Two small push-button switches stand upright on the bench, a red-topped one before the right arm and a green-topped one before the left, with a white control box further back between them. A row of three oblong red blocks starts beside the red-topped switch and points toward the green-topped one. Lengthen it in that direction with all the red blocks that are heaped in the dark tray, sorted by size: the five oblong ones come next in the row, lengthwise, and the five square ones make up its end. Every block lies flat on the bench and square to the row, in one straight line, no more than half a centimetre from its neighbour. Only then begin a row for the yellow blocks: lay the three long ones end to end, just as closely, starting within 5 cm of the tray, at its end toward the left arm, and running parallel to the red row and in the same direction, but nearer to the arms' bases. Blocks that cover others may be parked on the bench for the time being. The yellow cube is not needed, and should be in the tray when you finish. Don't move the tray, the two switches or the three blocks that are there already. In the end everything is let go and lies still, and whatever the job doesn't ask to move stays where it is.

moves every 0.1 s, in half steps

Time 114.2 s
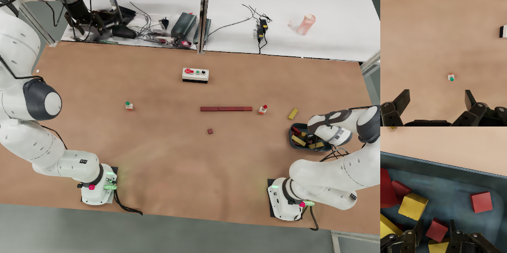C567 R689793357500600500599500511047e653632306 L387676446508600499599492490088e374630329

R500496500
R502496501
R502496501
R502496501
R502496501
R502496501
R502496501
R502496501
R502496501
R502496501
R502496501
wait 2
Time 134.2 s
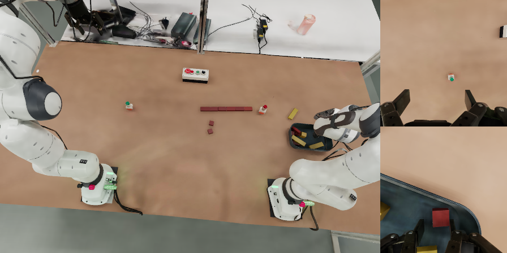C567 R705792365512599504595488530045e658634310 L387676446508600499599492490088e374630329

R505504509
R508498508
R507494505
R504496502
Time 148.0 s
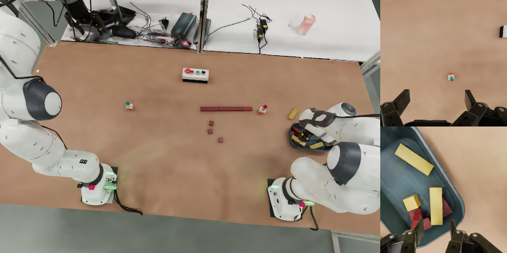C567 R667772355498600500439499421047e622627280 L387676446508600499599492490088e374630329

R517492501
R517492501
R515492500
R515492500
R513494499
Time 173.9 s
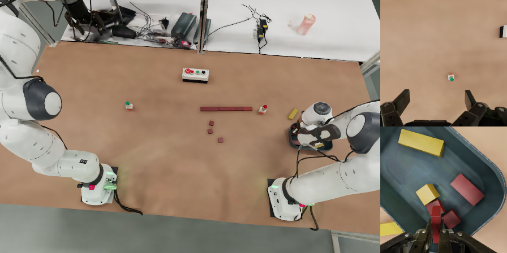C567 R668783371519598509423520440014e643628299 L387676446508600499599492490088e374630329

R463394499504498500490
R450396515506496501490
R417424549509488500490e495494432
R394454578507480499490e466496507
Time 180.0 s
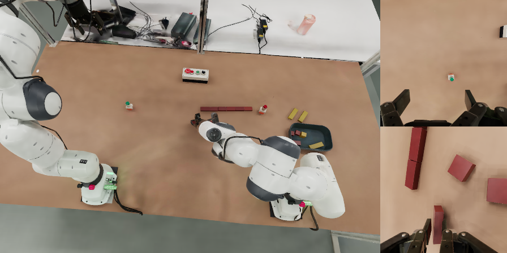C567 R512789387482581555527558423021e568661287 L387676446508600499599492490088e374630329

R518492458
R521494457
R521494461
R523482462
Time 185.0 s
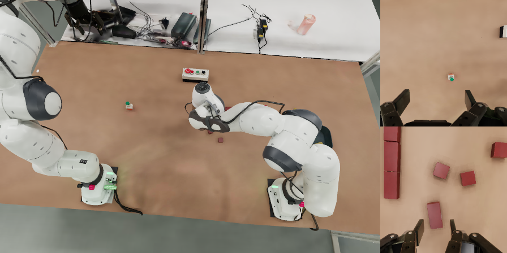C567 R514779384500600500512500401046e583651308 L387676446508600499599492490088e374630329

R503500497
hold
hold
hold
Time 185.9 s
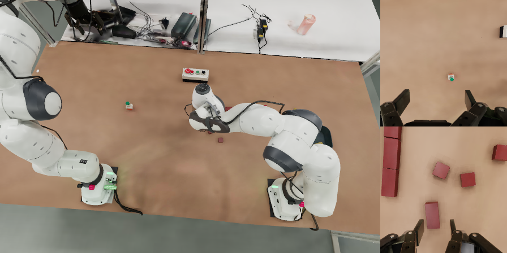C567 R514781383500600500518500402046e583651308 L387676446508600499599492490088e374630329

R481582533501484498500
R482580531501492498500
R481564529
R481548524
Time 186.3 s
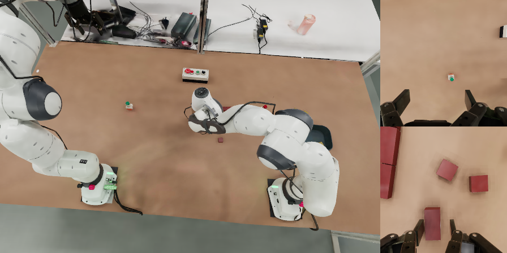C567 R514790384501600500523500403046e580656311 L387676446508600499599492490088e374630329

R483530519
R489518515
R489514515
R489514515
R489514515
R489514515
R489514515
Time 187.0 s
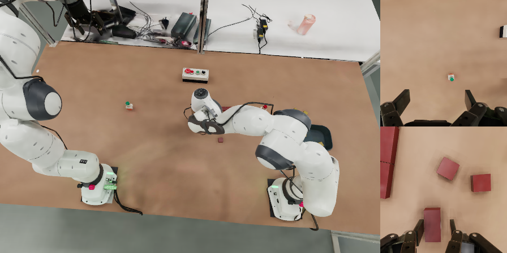C567 R514791385500600501523500403046e579657311 L387676446508600499599492490088e374630329

R491514516
R492514514
R494510508
R497506503
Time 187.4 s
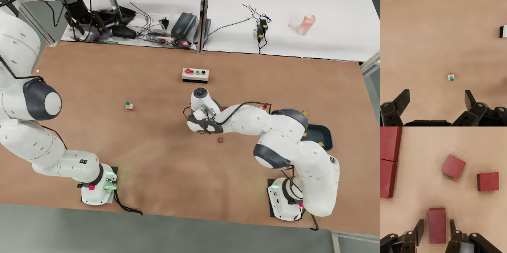C567 R513793387500600501523501403046e578659312 L387676446508600499599492490088e374630329

hold
R500496496
R502494496
R504494495
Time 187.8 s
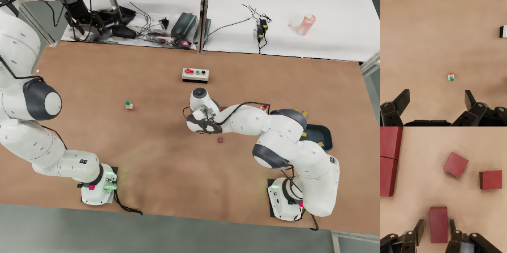C567 R512793387500600501523501403046e577659313 L387676446508600499599492490088e374630329

R504496495
R504496495
R504496495
R503494497
R503494497
R503494499
R503494499
R503494499
R503494499
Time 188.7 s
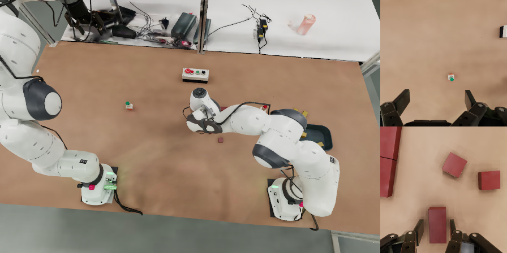C567 R512793387500600500523500403046e578659313 L387676446508600499599492490088e374630329

R503496499
R503498499
R504500500
R504500500
R503502497
R503502497
R503502497
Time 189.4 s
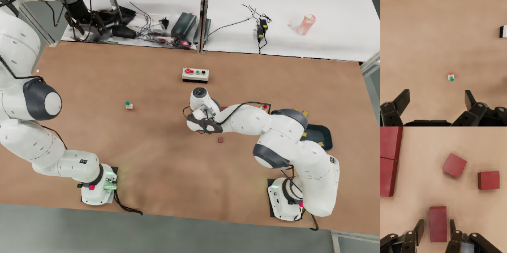C567 R512792387500600500523500403046e578659312 L387676446508600499599492490088e374630329

R503502497500500500460
R503502497500500500460
R501500498500500500460
R501500498500500500470
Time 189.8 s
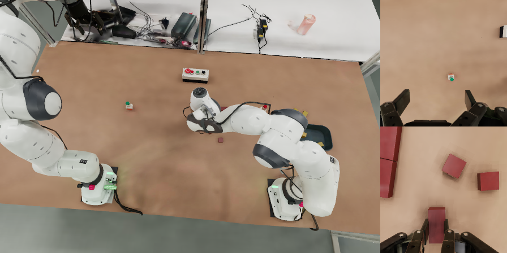C567 R513793387501600500523500403027e578659312 L387676446508600499599492490088e374630329

R501500498500500500473
R501500498500500500473
R501500498500500500473
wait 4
R502484496
R505468493
R503444497
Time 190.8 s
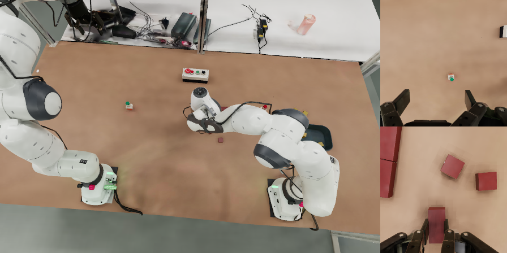C567 R513791386500600500523500403027e579658312 L387676446508600499599492490088e374630329

R504424502500502500490
R500422520500506500490
R497432536501510498490
R491456566502518496490
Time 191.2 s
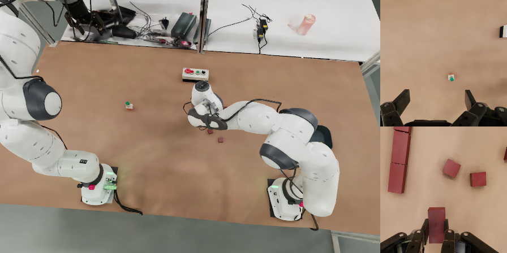C567 R513780388498600499520499402027e582654311 L387676446508600499599492490088e374630329

R478480591502522496490
R469504611502526496490
R463526624502526495490
R460556620502524495490
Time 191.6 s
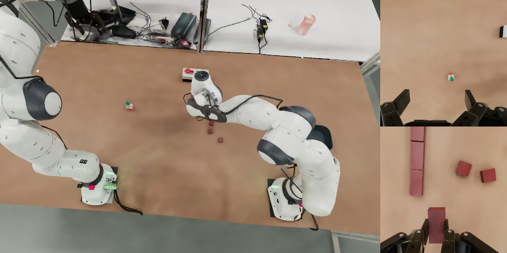C567 R512776399498600499509499400027e581657315 L387676446508600499599492490088e374630329

R456576610502520496490
R459586583502514496490
R465586561502508496490
R470572539
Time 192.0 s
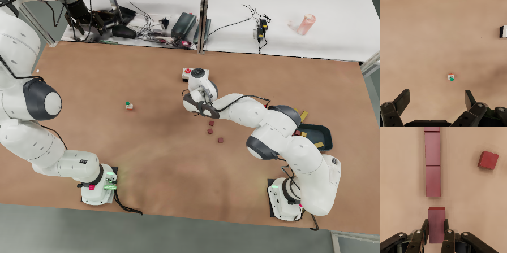C567 R509785409500600500503500400027e576668321 L387676446508600499599492490088e374630329

R474554526
R479532517e495538526
R486518511e502522521
R490512513
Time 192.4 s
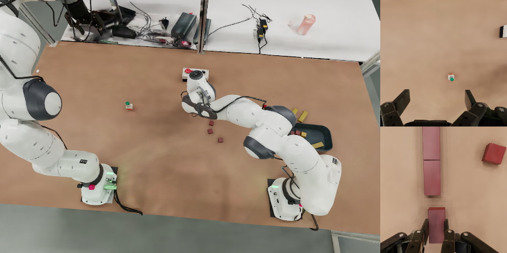C567 R508789408500600499503499400027e575672323 L387676446508600499599492490088e374630329

R494510519
R494508519
R492508518
R492508518
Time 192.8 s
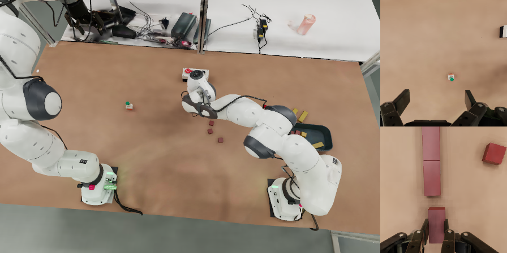C567 R508789409499600498502498400027e576672323 L387676446508600499599492490088e374630329

R493508516
R495508517
R497510516
R497512512
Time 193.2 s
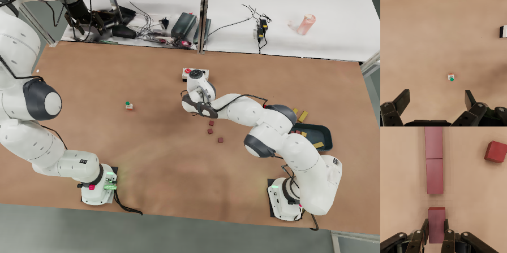C567 R507789410500600499502499400027e576672324 L387676446508600499599492490088e374630329

R499512508
R498508504
hold
hold
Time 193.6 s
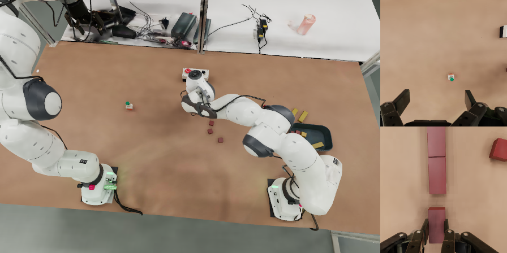C567 R507791411500600500502500400027e575674325 L387676446508600499599492490088e374630329

R501496498
R502496496
R503496497
R503498497
R503498497
R503498497
R503498497
R503498497
R503498497
R503498497
R503498497
R503498497
R508498497
R512500497
R521502496
R528504497
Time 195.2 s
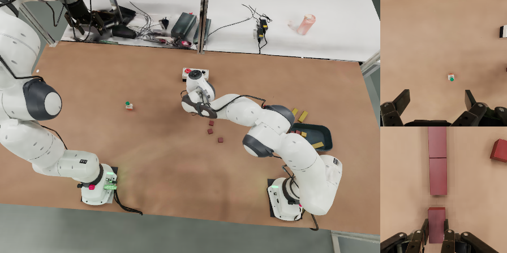C567 R508791411501600500501500400027e575674325 L387676446508600499599492490088e374630329

R528504495
R527502494
R519498495
R515496496
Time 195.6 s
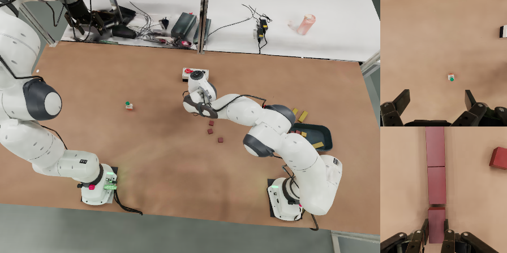C567 R511792411502600499500499400027e576674325 L387676446508600499599492490088e374630329

R510494498
R508494497
R507494499
R507496499
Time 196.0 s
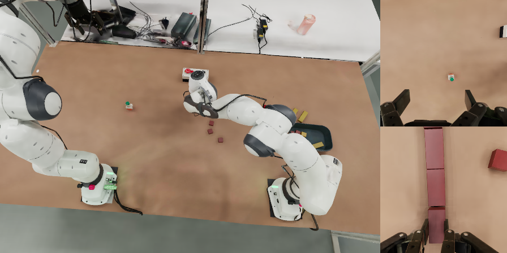C567 R511792411502600499500499400027e576673325 L387676446508600499599492490088e374630329

R507496499500496504490
R507496499500496504490
R506496501502496505490
R504494500502496505490
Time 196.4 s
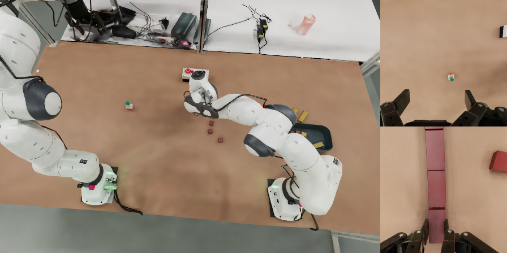C567 R512792411502600500500500400027e576672325 L387676446508600499599492490088e374630329

R503494497
R502496495
R498498495
R495500496
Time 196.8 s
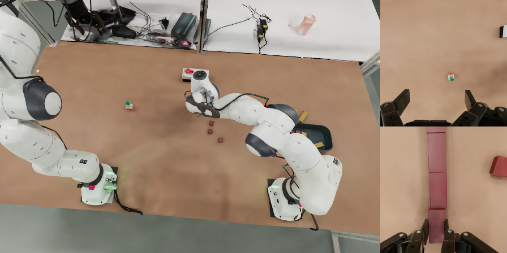C567 R513791411501600500502500400027e577670324 L387676446508600499599492490088e374630329

R493502497
R492504499
R494504499
R496502500
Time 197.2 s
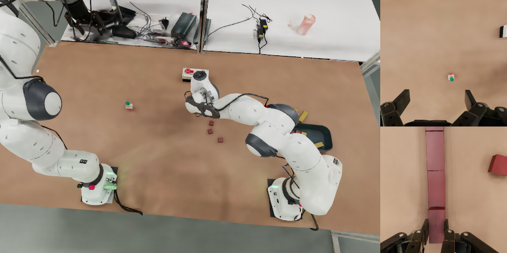C567 R513791410500600500502500400027e577670324 L387676446508600499599492490088e374630329

R497502503
R498502504
R498502504
R498502504
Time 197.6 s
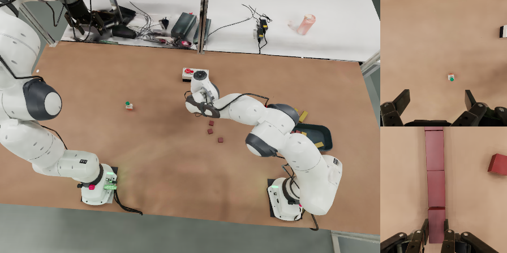C567 R513791410500600500501500400027e577670324 L387676446508600499599492490088e374630329

R497502503
R497502501
R497502501
hold
R498502504
R498502504
R498502504
R498502504
R498502504
R498502504
R498502504
R498502504500500500520
R498502504500500500520
R498502504500500500520
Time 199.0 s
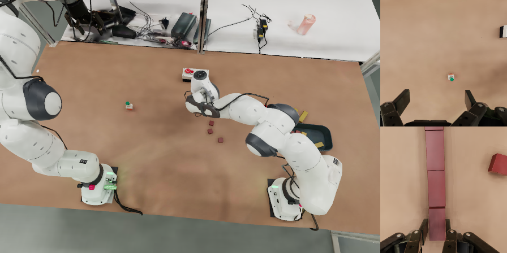C567 R513791411500600500501500400039e577670324 L387676446508600499599492490088e374630329

R499502502500500500515
hold
hold
hold
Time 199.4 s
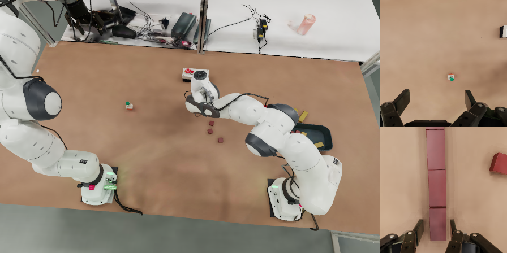C567 R512791411500600500501500400047e577671325 L387676446508600499599492490088e374630329

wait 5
R502484495
R506470492
R519444487
R532418481
R578412467
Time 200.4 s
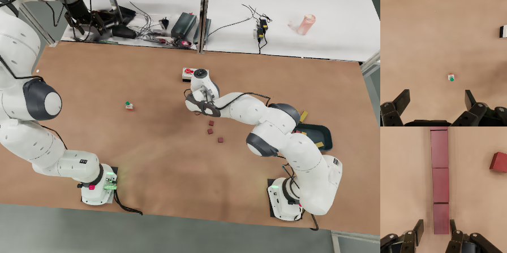C567 R512787413498600501501501400047e579668324 L387676446508600499599492490088e374630329

R624418445
R670438422496502494500
R694454406498504495500
R703468395
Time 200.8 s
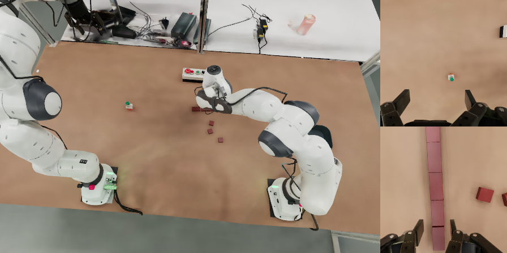C567 R531779409499600500499500400047e587655319 L387676446508600499599492490088e374630329

R707476388500502496500
R706478383e628382432
R702478383499500497500e635392432
R698476386500500500500
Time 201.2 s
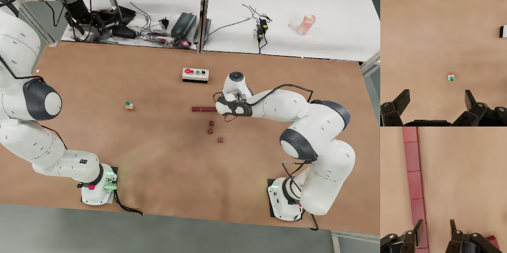C567 R558779399501600500497500400047e600642313 L387676446508600499599492490088e374630329

R695474389500500500500
R693474393502500501500
R688474390501500503500
R682476390500500504500
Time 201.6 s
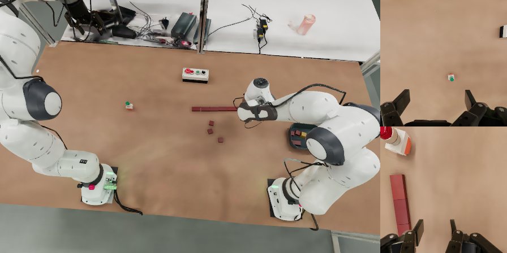C567 R587777389503600500494500400047e615633307 L387676446508600499599492490088e374630329

R677478390500500504500
R673478390499500506500
R666480391501500507500
R659480391502500510500
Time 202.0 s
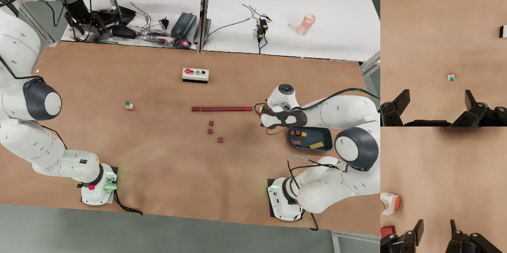C567 R616776379505600498491499400047e633628298 L387676446508600499599492490088e374630329

R654480393502500510500
R649482395504500511500e617496363
R643482399504498511500e597504359
R637484403505498509500
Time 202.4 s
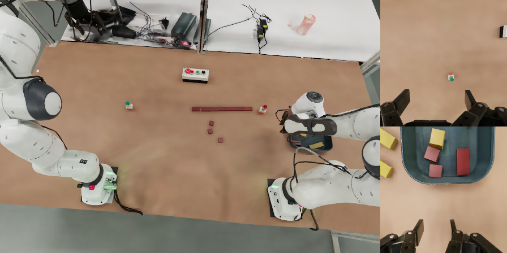C567 R644775369503600498489499401047e646627286 L387676446508600499599492490088e374630329

R630484408503498508500
R603486419503498508500
R580488428504496506500
R550490441502494505500
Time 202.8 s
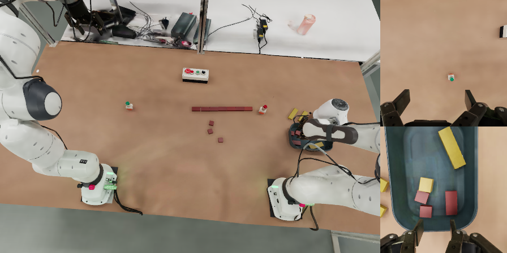C567 R665774360502600499487499401047e652627276 L387676446508600499599492490088e374630329

R531492450502494505500
R509494460502494505500
R498494469503494503500
R485494474503494503500
